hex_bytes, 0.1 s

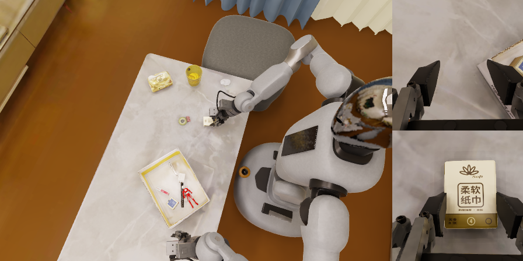R 92 1345 501, -50 87 0, 0 0 100, 52. L -87 1137 -118, -50 87 -3, -5 1 100, 58. Camera 1360, 1 95 31, 100 -1 0

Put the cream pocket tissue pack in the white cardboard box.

8008008007F980580AE36800800800800800800691
